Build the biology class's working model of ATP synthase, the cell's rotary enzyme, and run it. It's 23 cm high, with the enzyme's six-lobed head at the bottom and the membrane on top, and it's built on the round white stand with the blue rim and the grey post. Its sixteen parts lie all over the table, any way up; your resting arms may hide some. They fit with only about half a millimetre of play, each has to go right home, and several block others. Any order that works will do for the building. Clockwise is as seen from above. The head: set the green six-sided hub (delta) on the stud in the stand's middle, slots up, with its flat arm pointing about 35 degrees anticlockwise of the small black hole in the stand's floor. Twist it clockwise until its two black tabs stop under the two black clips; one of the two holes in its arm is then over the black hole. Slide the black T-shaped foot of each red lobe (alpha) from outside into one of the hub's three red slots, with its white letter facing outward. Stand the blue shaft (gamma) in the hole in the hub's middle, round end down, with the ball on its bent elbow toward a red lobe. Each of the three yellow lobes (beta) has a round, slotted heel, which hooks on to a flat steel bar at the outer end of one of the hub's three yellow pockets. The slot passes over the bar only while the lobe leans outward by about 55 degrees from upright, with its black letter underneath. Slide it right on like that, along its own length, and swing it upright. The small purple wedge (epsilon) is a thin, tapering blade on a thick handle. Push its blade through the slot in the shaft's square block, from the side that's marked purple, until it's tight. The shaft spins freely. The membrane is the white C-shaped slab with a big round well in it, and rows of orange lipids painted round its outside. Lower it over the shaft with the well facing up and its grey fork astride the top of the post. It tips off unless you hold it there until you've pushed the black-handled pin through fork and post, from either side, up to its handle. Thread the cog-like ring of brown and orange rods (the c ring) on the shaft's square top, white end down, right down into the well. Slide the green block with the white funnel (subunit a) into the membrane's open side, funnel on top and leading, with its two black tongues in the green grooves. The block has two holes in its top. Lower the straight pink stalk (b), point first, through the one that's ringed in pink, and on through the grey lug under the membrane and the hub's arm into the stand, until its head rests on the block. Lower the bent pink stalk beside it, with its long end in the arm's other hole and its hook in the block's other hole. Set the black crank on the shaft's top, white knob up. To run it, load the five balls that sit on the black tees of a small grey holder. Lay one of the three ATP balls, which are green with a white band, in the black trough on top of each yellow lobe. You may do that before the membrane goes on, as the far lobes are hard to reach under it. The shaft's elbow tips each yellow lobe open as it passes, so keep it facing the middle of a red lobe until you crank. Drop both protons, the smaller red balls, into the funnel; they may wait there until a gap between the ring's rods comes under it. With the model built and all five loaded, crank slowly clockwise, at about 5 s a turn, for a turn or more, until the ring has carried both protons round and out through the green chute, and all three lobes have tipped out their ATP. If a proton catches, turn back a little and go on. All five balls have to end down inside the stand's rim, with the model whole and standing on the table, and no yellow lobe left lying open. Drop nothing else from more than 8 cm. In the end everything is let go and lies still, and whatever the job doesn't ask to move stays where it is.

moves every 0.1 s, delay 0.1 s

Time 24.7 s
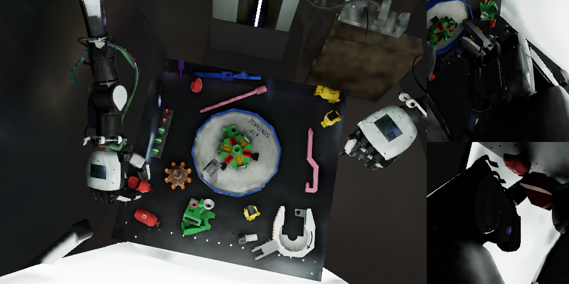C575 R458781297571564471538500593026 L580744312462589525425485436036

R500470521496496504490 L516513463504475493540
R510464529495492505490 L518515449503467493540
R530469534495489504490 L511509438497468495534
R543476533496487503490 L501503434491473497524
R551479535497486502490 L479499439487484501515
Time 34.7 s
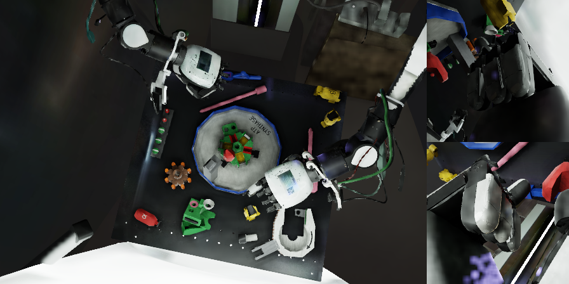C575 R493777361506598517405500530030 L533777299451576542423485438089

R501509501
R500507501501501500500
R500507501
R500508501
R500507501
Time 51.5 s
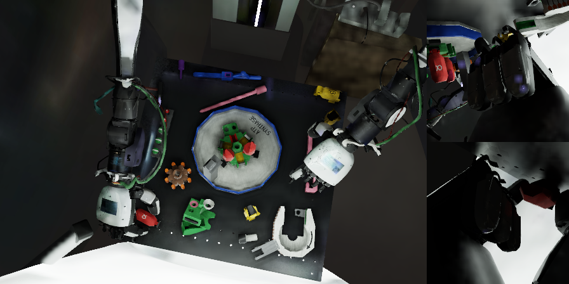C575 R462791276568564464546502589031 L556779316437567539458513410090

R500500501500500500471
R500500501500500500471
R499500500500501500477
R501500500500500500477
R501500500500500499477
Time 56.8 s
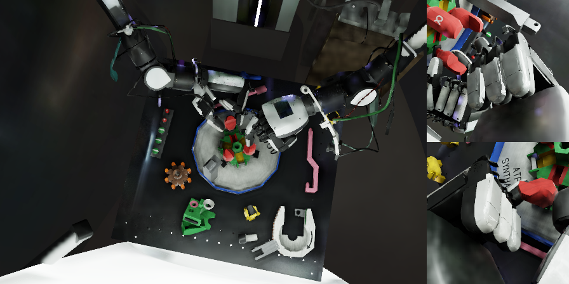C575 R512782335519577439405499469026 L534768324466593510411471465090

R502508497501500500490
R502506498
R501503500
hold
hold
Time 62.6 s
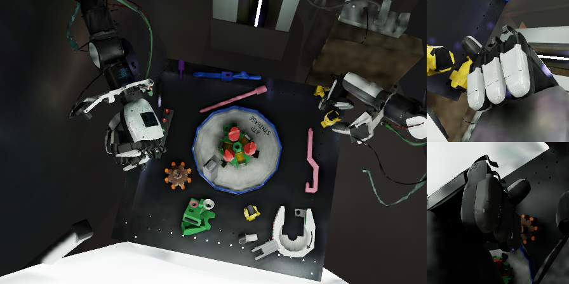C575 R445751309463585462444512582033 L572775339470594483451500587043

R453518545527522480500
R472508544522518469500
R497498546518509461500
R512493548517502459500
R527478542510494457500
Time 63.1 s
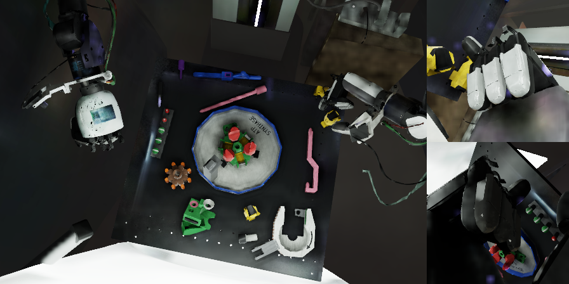C575 R437755329502600503462497592033 L572775339470594483451500587043

R533465533502490458500
R522467524497493470500
R511476522498495481500
R502488513498498492500
R499495506499499496500
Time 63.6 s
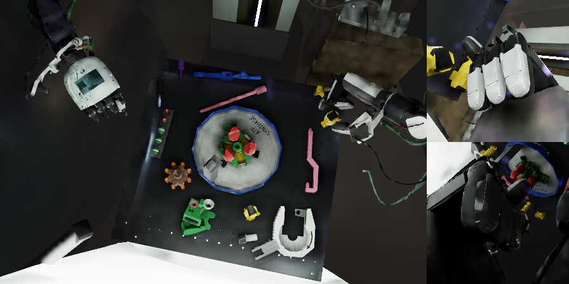C575 R448743340544590507453516587033 L572775339470594483451500587043

R499499502
hold
hold
hold
L503505502
L505510503
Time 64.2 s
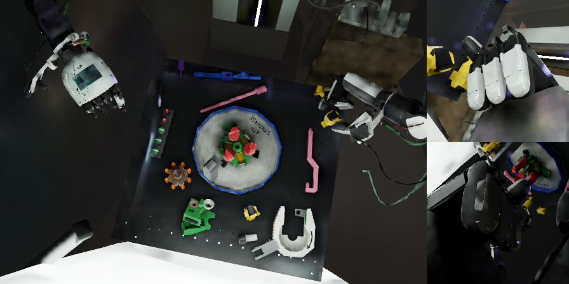C575 R448743340545589506453517587033 L572774339469593483450500587043

L505510503
L505510503
L504508502
L505509503
L504507502
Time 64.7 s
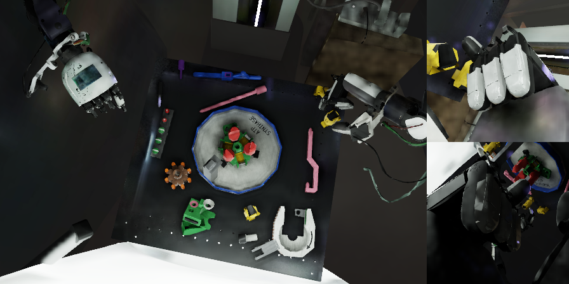C575 R448743340545589506453517587033 L573778340469594483451500587043

L504507502
L504507502
L504507502
L503505501
L502503500499500499486
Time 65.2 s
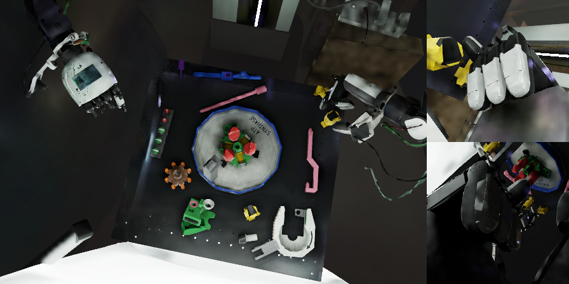C575 R448743340545589506453517587033 L574781341470594483451499587043

L501502500499500499486
L501501500500500499490
hold
L502500501
hold
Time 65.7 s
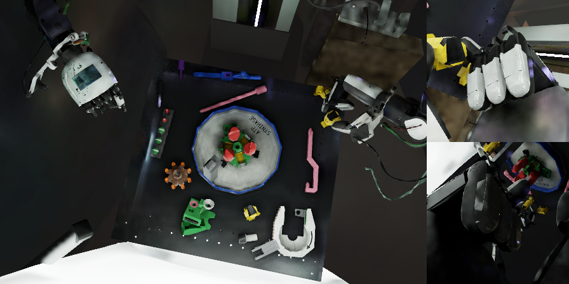C575 R448743340545589506453517587033 L575781341470594482450501587030

hold
L500500500500500500471
L500501500500500500471
L500501500500500500476
L500500500500500500476
L501500500500500500476
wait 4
L500490500
L500480500
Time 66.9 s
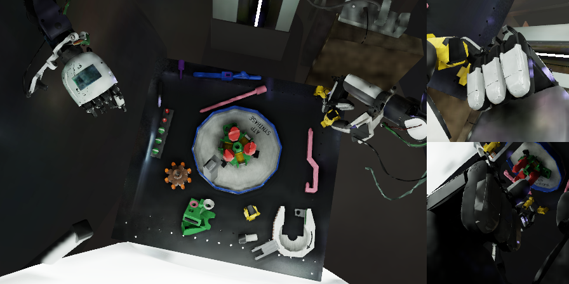C575 R448743340545589506453517587033 L575781341471594483450500587027

L500472499
L499468497
L499479498
L499489498
L499496499
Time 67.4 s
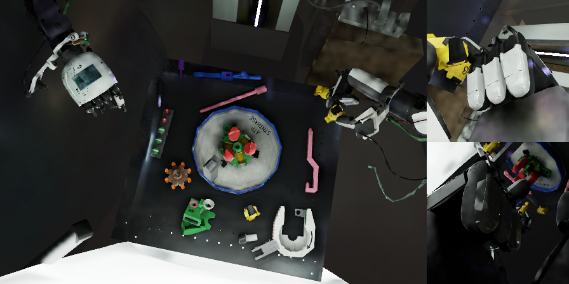C575 R448743340545589506453517587033 L575772341471594483451501587027

L499497499
L499498499
L499498499
L499498500
hold
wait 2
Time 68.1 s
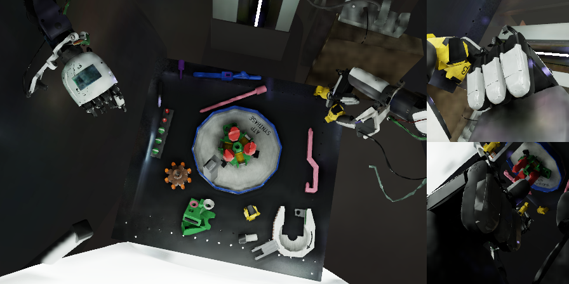C575 R448743340545589506453517587033 L575772341471594483451501587027

hold
L493496490498496501490
L486492481497492502490
L474491463495484504490
L467492452495480505490
L461501446498478505490
L458510446501478504490
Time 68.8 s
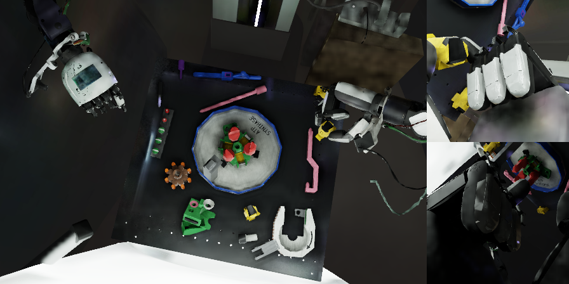C575 R448743340545589506453517587033 L564768324473592471429501570027

L460526453504481501490
L462537461505485500490
L475535480504493499490
L486528495
L496517502
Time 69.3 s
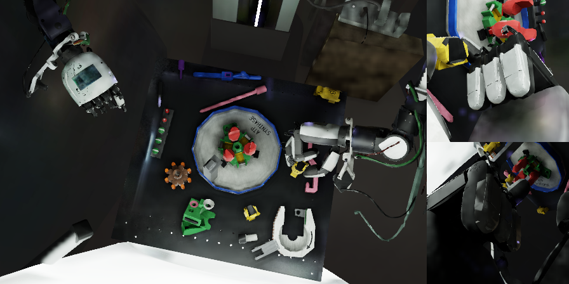C575 R448743340545589506453517587033 L551778308478593470415496553027

L499509501
L500503500
hold
L500502500
L500502500
hold
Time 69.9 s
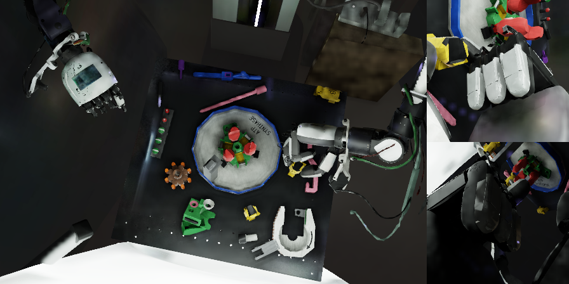C575 R448743340545589506453517587033 L551781309478593471415497553027

hold
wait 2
L500502501
L500503500
L500504500
L499505501
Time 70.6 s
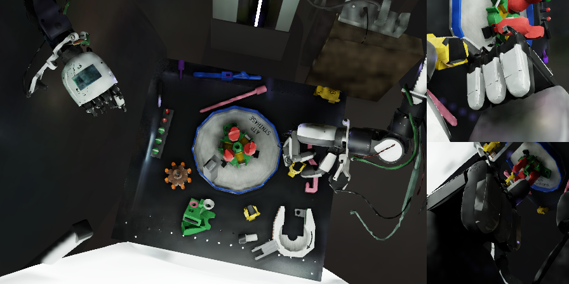C575 R448743340545589506453517587033 L551781309478593471415496553027

L499506502
L499507502
L500507502
L500500500500500500490
hold
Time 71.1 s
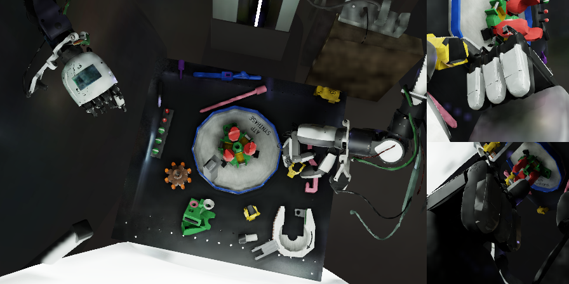C575 R448743340545589506453517587033 L551781308476593471415495553027

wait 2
L501501500500500500516
L500501500500500500516
L500501500500500500513
L500501500500500500508
L500500500500500500506
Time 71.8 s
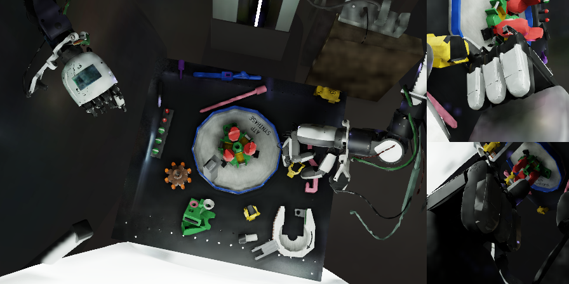C575 R448743340545589506453517587033 L551781308477593471415495553032

L500500500500500500505
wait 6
L499497498
L499495497
L497490495
L496485493
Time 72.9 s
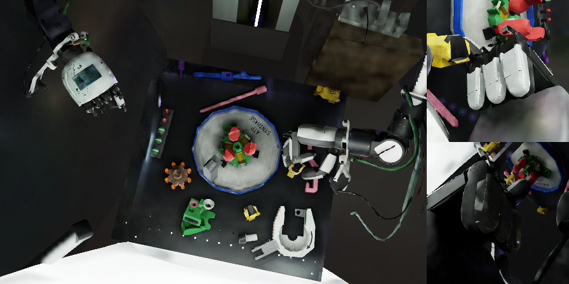C575 R448743340545589506453517587033 L551781308478593471415496553033

L496478492499500501506
L496473492498500502506
L501476499498500500505
L506482507498500497505
L506493508499500496500
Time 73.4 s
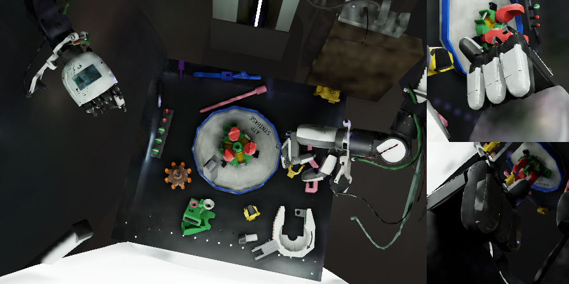C575 R448743340545589506453517587033 L549773307478593471415497553035

L503499504
L502504501501500499500
L502506501501500498500
L501505501
L500503501
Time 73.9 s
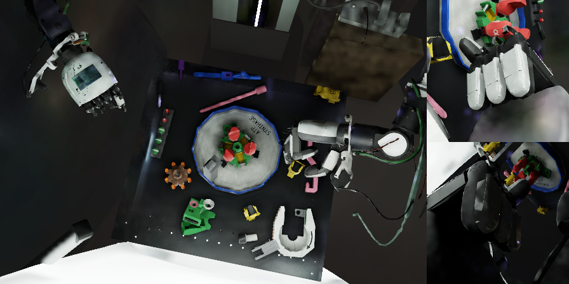C575 R448743340545589506453517587033 L551773308482594470415500553035

hold
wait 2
L499507501
L499512501
L499511502
L499510502
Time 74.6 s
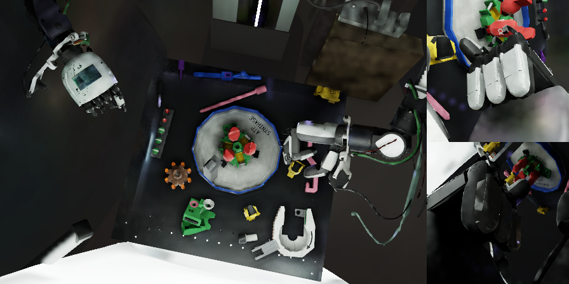C575 R448743340545589506453517587033 L551776309482594471415500553035

L499508501
L500509501
L500507500
L500506500
L499507500
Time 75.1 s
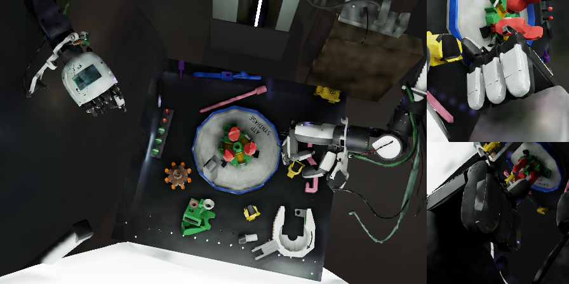C575 R448743340545589506453517587033 L551780309482594471415500553035

L499506501
L499505501
L500502500500501501490
L500501500500501501490
L500500500500500500494
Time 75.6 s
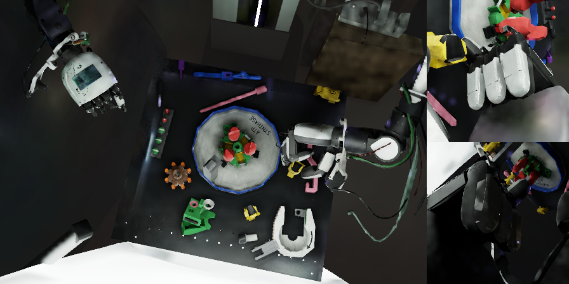C575 R448743340545589506453517587034 L550781309481594471416500554034

hold
hold
hold
hold
L500500500500500500471
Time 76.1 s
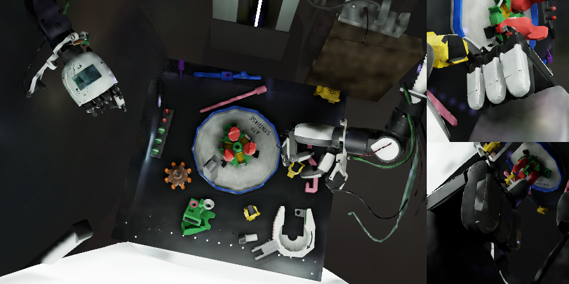C575 R448743340545589506453517587034 L551782309482594470416500554031

L500500500500500500471
L500500500500500500476
L501500500500500500476
L500500500500500500476
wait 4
L500490500
L500480500
L500472499
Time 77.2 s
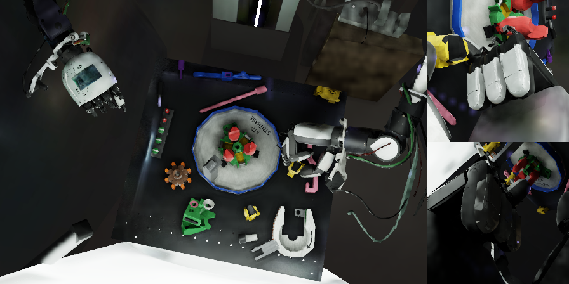C575 R448743340545589506453517587034 L550781309483594472416501554027

L501468497
L502479497
L501490498
L501497499
hold
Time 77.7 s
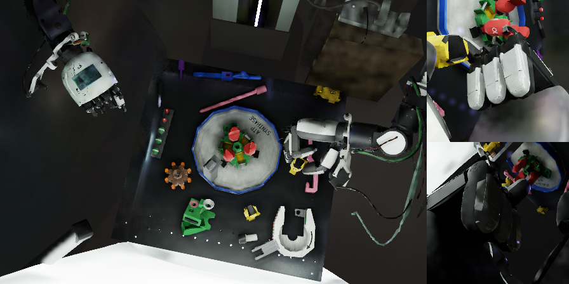C575 R448743340545589506453517587034 L550772309482594471416501554027

L500498499
L501499499
hold
hold
R508501498498496505540 L496493495506494501490
R517503497496492510540 L491486491511488501490
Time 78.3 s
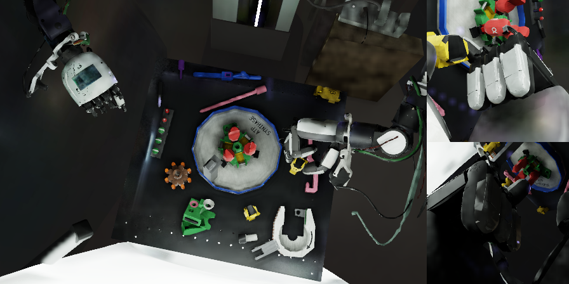C575 R447744340542590506452516586042 L551772309483595474414499552027

R533505493492484519540 L481481485519481502490
R544507490490478525537 L475483482526476501490
R550507487488474528528 L466492482529476500490
R551507485488473528519 L459500484530477500490
R550506484487473528512 L454511489530479498490
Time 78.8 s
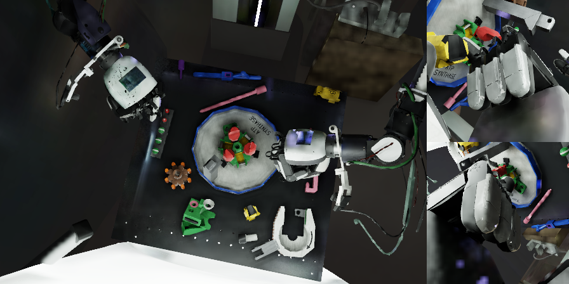C575 R462748336502600499424502565085 L542767303488598516401486508027

R551506484487473528508 L451517492530481497490
R553506485486473527506 L452522497527484497490
R556507485486471527505 L454525499523486496490
R560509487486470526500 L465521502516491497490
R564510489485470525500 L474519504510495497490
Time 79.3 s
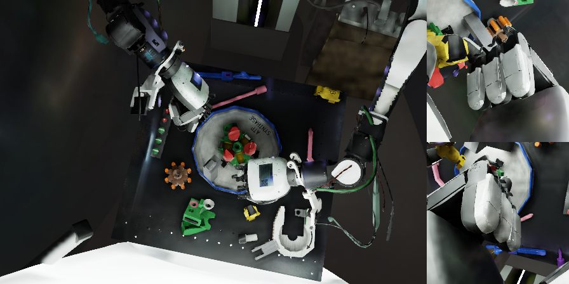C575 R480750328466590472409476535089 L526773300483585550403494476027

R570513493485469523500 L486511504505498498490
R573514496486468521500 L494506502
R574517502488470518500 L498503501
R573518506489471515500 L499502500
R571520511490473512500 L500502501
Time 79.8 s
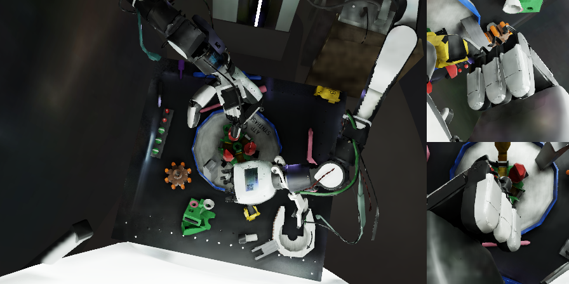C575 R506756324458563435415447503089 L521776301483582554404498473027

R568521515491474510500 L500502501
R556519515493479508500
R545516515495484505500
R527508509498491502500
R513503505500496500500
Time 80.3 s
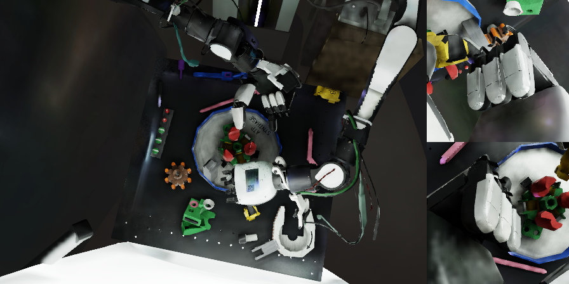C575 R530764329474549417426434484089 L521777301483582554404498473027

R504500502
hold
hold
L499501502
L499502503
L499503504
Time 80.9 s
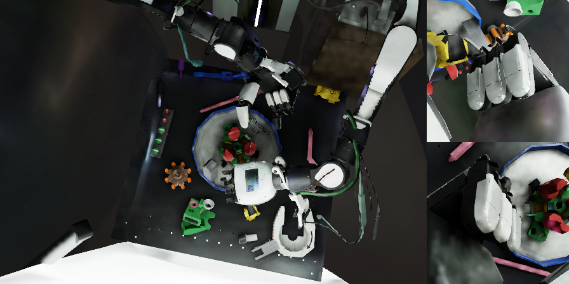C575 R532765330476549416427434482089 L521777301483582554404498473027

L499502504
L500502503
L501502502
L501502503
L501502504
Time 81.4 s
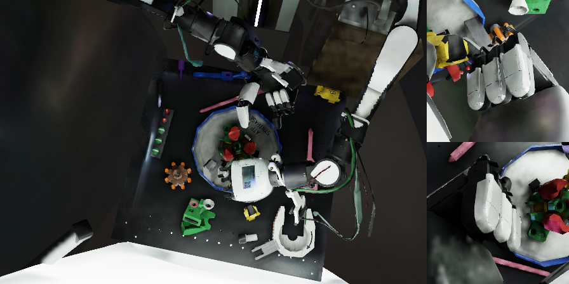C575 R532765330476549416427434482089 L520779303483582554404498473027

L500503504
L500504505
L500504506
L500505507
L500506508
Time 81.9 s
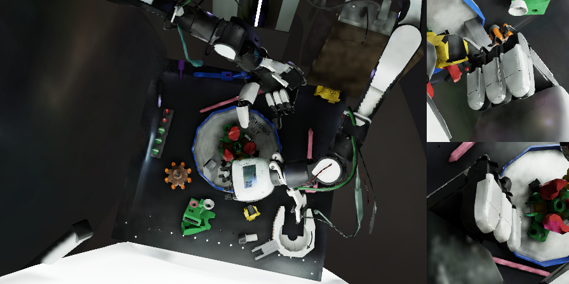C575 R532765330476549416427434482089 L520779303481582554404497471027

L499506509
L500500500500500500490
hold
hold
hold
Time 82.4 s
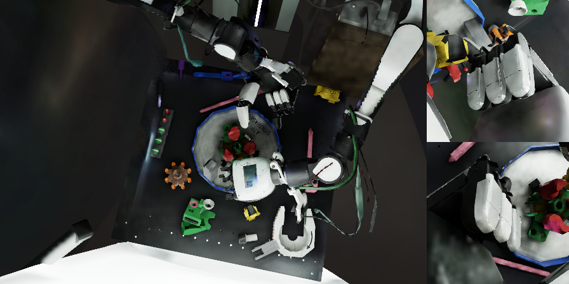C575 R532765330476549416427434482089 L520779303480582553405497470027

L499501502
L500499500
L501498498
L502497497500501499490
L503496497500502497490
L501498499
L498498499
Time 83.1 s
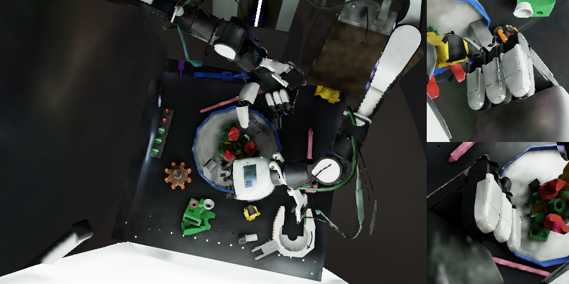C575 R532765330476549416427434482089 L521779304485582554404500473027

hold
hold
L501498499
L501498498
hold
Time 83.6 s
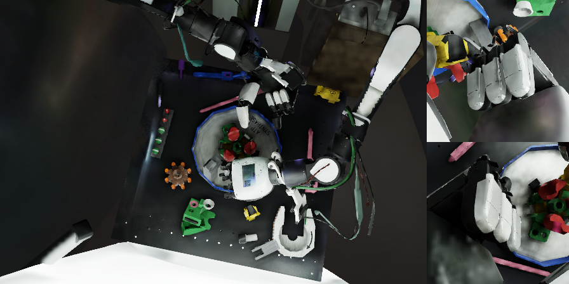C575 R532765330476549416427434482089 L520779304485583554404500473027

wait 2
L502498499500497501490
L504497498500495501490
L504499500500496501490
L503502502
L501503504
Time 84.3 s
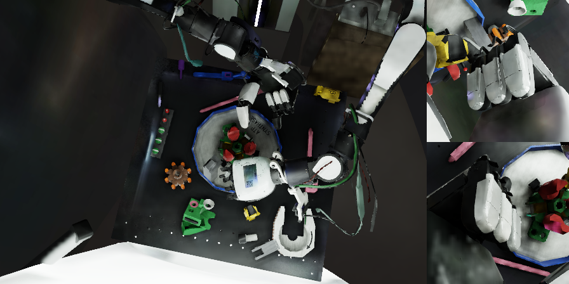C575 R532765330476549416427434482089 L520778304481582553405498469027

L501504505
L500504505
L500503504
L500503505
L499503506
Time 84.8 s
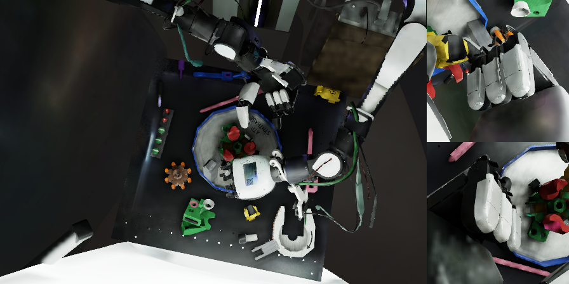C575 R532765330476549416427434482089 L520779305481583552405498468027

L499504506
L499504506
L499503506
L499503505
L499502504
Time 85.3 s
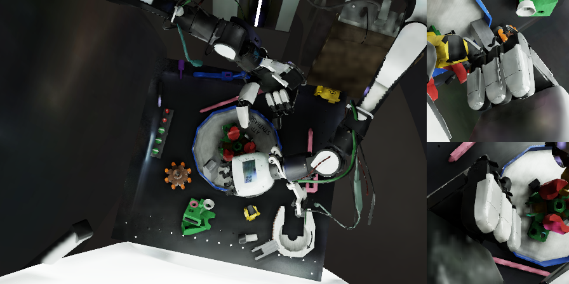C575 R532765330476549416427434482089 L520780306481583552405498468027

L500502504
L500502503
L500502503
L500502503
L500501503
L501501503
L500501502
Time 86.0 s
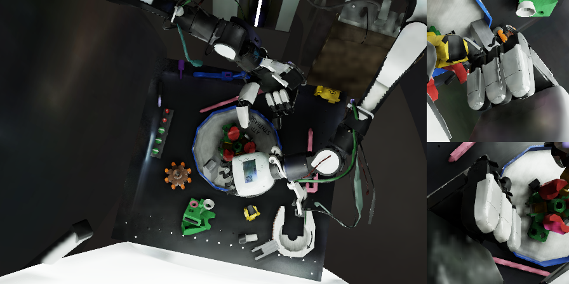C575 R532765330476549416427434482089 L520780306480583552406498467027

hold
hold
hold
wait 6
L499499503498500499514
L499498505497500499500
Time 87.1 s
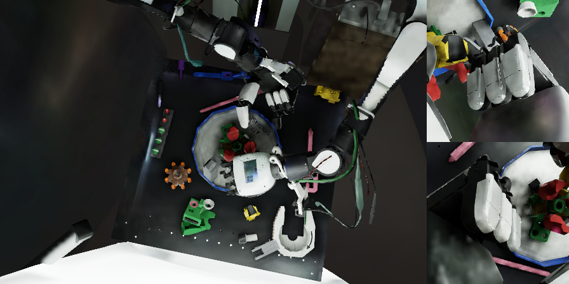C575 R532765330476549416427434482090 L521780306480583552406498467027

L498497507501501500496
L499497506505501502493
L502496499501499501500
L503496496497497500500
L502496498500498500500
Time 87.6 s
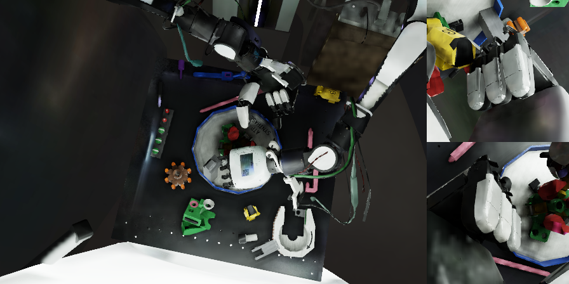C575 R532765330476549416427434482090 L519780311482581556405499470028

L502495500504498502500
L501495500502498501500
L499496502498499500500
L499496502
L499495502
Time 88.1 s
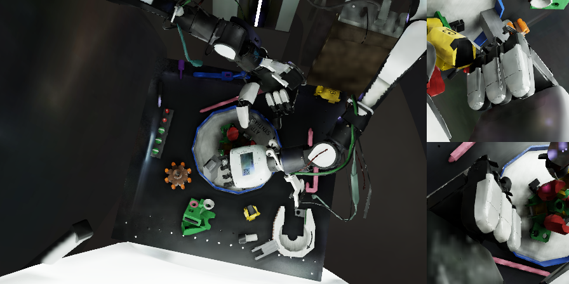C575 R532765330476549416427434482090 L519780312481582555405500468028

L499495502
L500496502
L500496501
L499495501
L499495501
L500497501
L500497501
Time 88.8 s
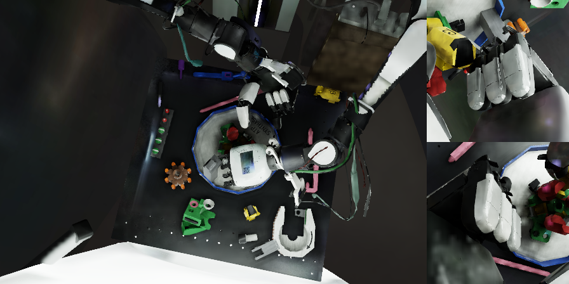C575 R532765330476549416427434482090 L519780312481582554405500468028

L499498501
hold
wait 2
L499500500499500500511
L500500501500500500511
L500500501500500500507
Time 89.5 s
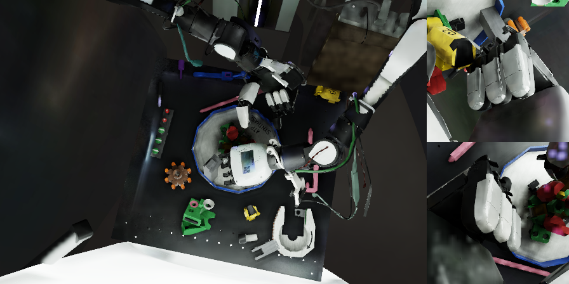C575 R532765330476549416427434482090 L519779313481581555405499468029

L502502496498499499506
L502502496498499499505
L502502496
L502502496
L503502496
L502502496
L502502497
L502502497
L502501498
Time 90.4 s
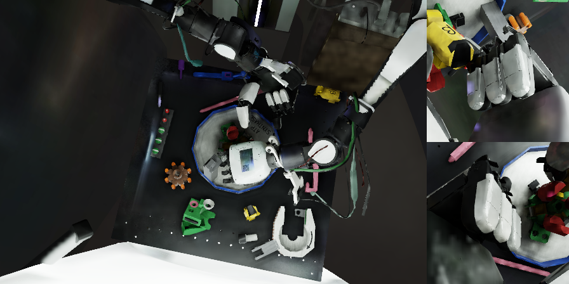C575 R532765330476549416427434482090 L518779313481581556405499468031

L502501498
hold
L501501499500500500515
L501501500500500500515
L500500500500500500512
L499500500500500500508
L500500500500500500506
